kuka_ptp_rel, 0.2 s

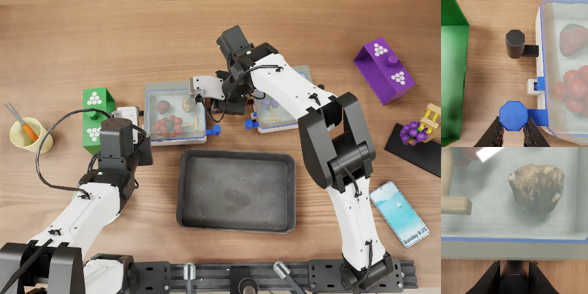R joints 28 136 106 -48 -25 -63, 406 49 38, -4 46 -89, 100 6 -1, 18. L joints -6 77 25 3 -7 -5, 316 242 67, 65 5 -76, 6 -100 -2, 18. Camera 28 34 902, 30 0 -95, -2 -100 -1

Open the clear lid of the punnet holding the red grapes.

R: PTP_REL {A1 -0.03, A2 -0.40, A3 -0.55, A4 0.64, A5 0.82, A6 0.91}
R: GRIP(13.0)
L: PTP_REL {A1 -0.03, A2 0.59, A3 3.20, A4 -5.07, A5 -0.02, A6 0.05}
L: GRIP(13.1)
